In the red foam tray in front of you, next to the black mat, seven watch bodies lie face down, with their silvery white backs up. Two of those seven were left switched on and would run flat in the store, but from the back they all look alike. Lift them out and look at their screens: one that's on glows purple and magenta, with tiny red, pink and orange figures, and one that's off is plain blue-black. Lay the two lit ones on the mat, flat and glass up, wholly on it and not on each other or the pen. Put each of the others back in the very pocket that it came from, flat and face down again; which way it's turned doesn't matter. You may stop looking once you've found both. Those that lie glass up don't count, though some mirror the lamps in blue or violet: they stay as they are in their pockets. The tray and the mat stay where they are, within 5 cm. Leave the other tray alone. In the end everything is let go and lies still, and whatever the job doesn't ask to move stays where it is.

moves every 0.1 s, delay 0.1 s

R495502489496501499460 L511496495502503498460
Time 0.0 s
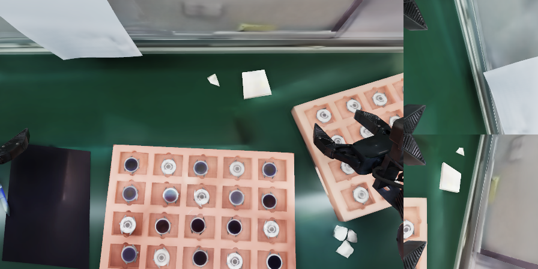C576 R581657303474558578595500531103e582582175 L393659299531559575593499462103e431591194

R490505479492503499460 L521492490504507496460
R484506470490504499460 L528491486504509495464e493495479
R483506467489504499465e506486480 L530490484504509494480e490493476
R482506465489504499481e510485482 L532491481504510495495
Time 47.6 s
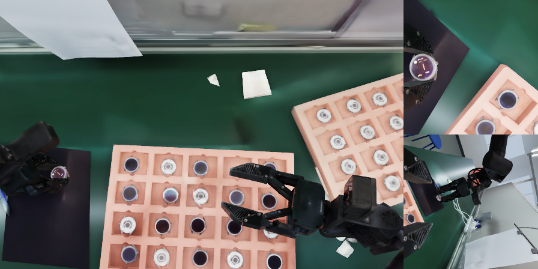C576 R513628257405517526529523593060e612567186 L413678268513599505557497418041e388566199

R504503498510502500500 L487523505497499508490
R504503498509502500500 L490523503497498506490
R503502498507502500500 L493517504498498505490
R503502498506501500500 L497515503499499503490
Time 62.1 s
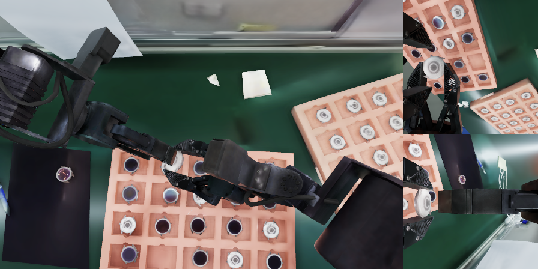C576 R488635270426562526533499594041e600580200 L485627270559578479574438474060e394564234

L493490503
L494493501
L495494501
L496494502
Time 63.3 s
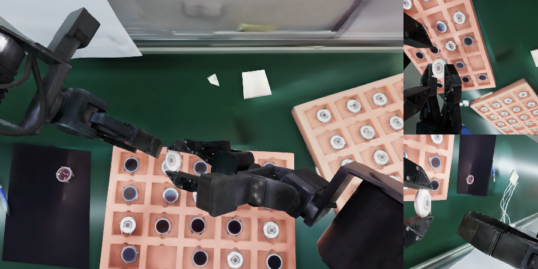C576 R487634270425561527495454589041e607575210 L480621272558578479574438474060e389557236

R502503500541465485490
R502503501541465485490
R502503502541466485490
R502502503542466485490e502491520
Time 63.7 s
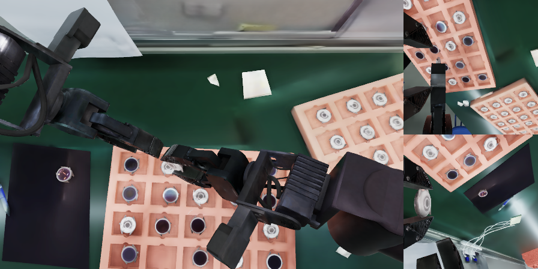C576 R487635270425561526447421531041e611569221 L480621272558579479574438474060e389557236

R502501503542466485490
R502501503541467485490
R501500503541466485490
R499498503541465486490 Le497495501
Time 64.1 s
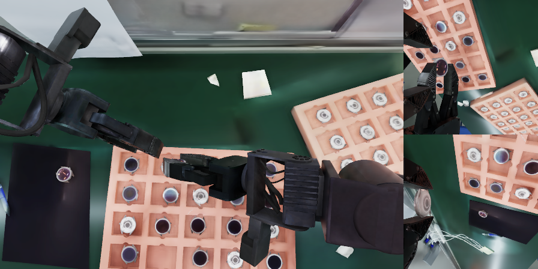C576 R488636270426562526433436462041e612566228 L480621272558579479574438474060e389557236

R499497503541466486490 Le497494501
R499497502539468487490
R499498500537469488490
R500499500521483493490
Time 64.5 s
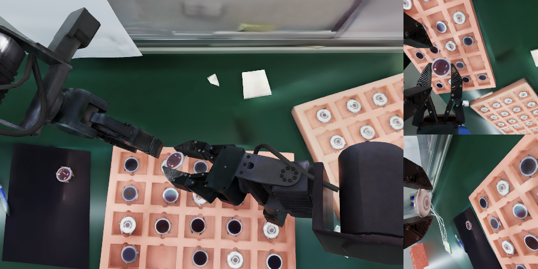C576 R488635271425561527464496407041e612562235 L480621272558579479574438474060e389556237

R500499499504496498490
hold
hold
hold
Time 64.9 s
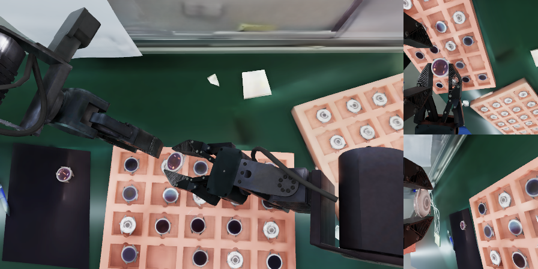C576 R488635270426562526467500406041e612561237 L480621272558579479574438474060e389556237

hold
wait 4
L506508498
L513516497
L520523492
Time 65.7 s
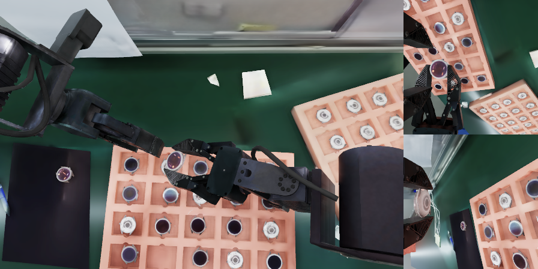C576 R488635271426562526467500406041e612561237 L482624272558579480575439474060e390557237

L523527491
L516517492
L512511493
L510513497
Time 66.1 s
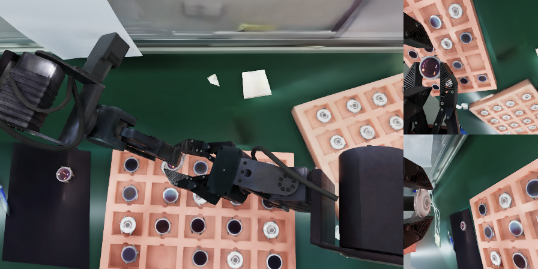C576 R488635271426562526467500406041e612561237 L488631270558579480574439474060e394562237

L511512496
L509510495
L505505497500500500472
L502502498500500500472
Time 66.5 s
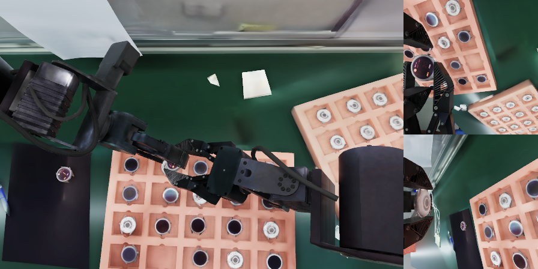C576 R488635271426562526467500406041e612561237 L491635269558579480574438474054e396565237

L501500499500500500479
L501500499499500500492
L501500500500500500492
L501500500500500500492
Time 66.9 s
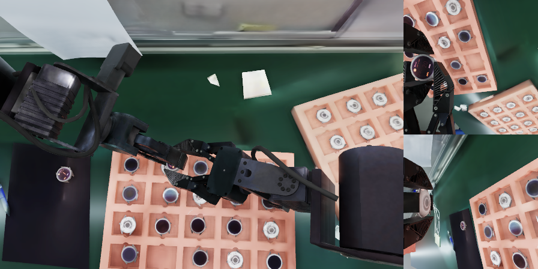C576 R488635270426562526467500406041e611561237 L491635269558579480574439474041e396565236

R499500500500500500520
R499500500500500500520
R500500500500500500516
R501500500500500500506
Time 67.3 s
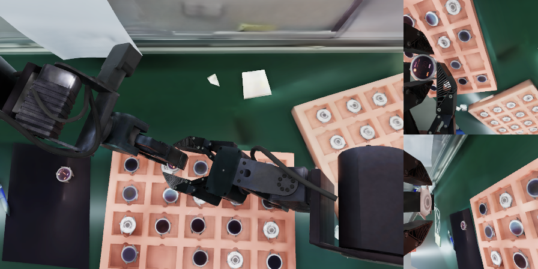C576 R487635270426562526467500406056e611561237 L491635269558579480574439474041e396565236

hold
hold
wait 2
L491507503
L483514505
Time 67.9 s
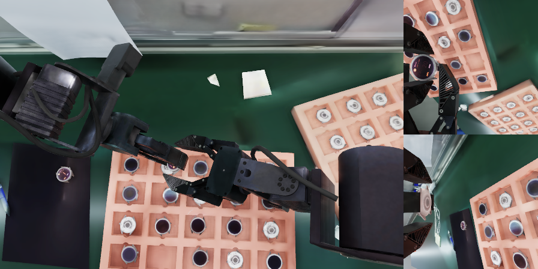C576 R488635270426562526467500406060e611561237 L491636269558579479574438473041e396565236

L474518505500499502490
L470519503500499503490
L469519502501499503490
L468517499501498505490
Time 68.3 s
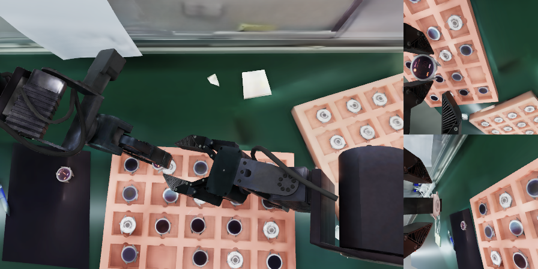C576 R488635270426562526467500406060e611561237 L482643270557580480576440473041e394564234

L466516494501498506490
L465516492502498507490
L476510494501499505490
L477509493501499505490
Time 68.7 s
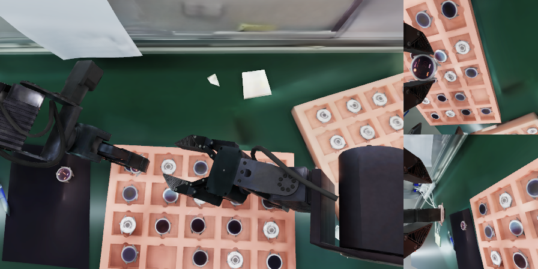C576 R488635270426562526467500406060e611561237 L468650268550585483581447475041e389561229

L471512492502498506490
L464515489501498507490
L476509491500499505490
L477509493501499505490
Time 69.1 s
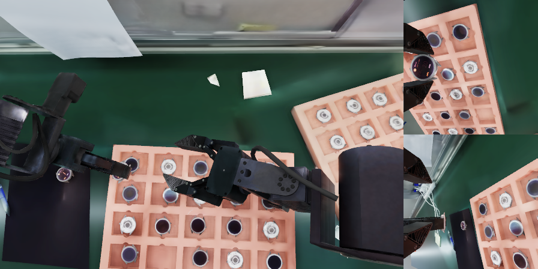C576 R488635270426562526467500406060e611561237 L458654266544589486585454475041e385558225

L472511492502498506490
L465514489502498508490
L476509491501499505490
L477509491501499505490
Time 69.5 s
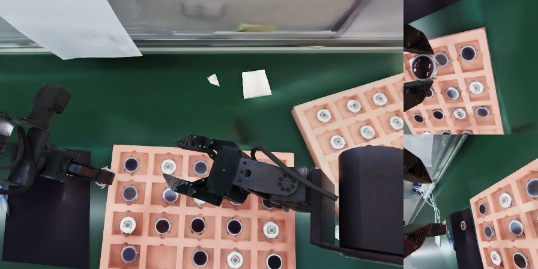C576 R488635270426562526467500406060e611561237 L448658263537592489589462476041e382555221

L471512491501498507490
L465514488501498508490
L476509490501499505490
L477509489500499505490
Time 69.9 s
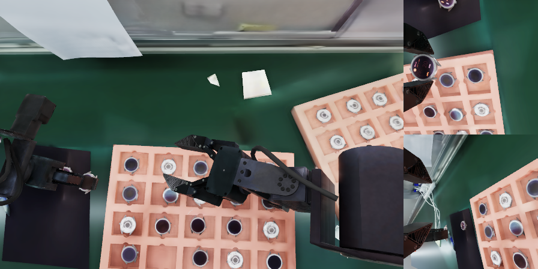C576 R488635270426562526467500406060e611561237 L436663260528596492593471478041e379551217

L472512490501499506490e496496489
L465515488501499508490
L477510490501498505490
L477510490501498505490
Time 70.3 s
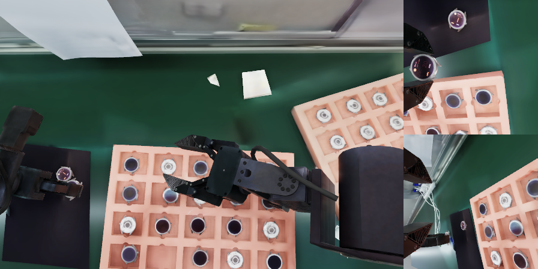C576 R488635270426562526467500406060e611561237 L426668256520598495596479480041e377549214

L470514490501499506490
L466517488501499507490
L477511490500499505490
L479512490500499505490
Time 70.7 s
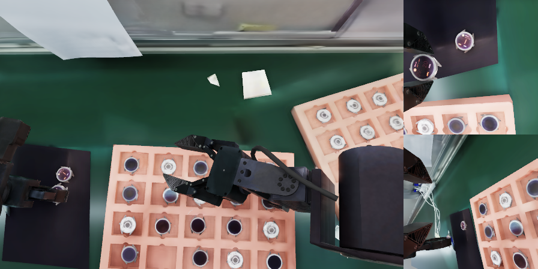C576 R488635270426562526467500406060e611561237 L416673254513599497597486481041e376548212

L473518492501498506490
L468522488501498507490
L481514490500499504490
L487518491500499503490
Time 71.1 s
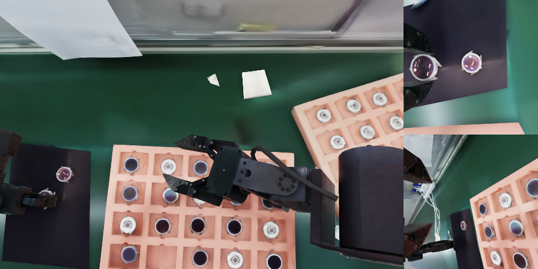C576 R488635270426562526467500406060e611561237 L406679251505600499598495483041e377549210

L484526494501499504490
L483529491500499504490
L492526494
L498524498
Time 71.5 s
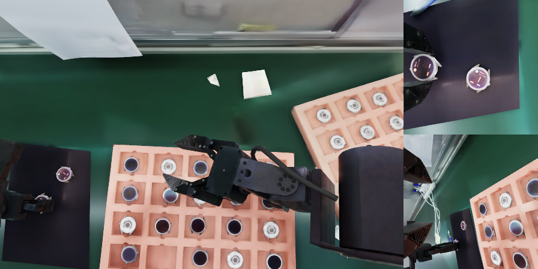C576 R488635270426562526467500406060e611561237 L399689249500600500599500484041e379553210

L502519500
L502514501
L501507501500500500525
L500502501500500500525
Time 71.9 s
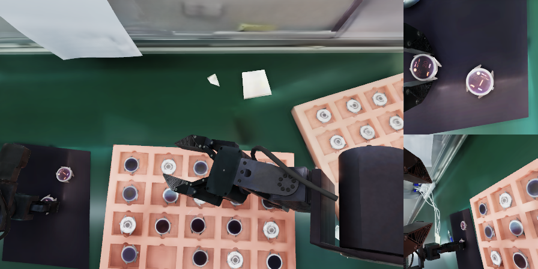C576 R488635270426562526467500406060e611561237 L399696248500600500599500485044e382559210

L500500502500501500520
L500500501500501500508
Le501502496
Le501502496
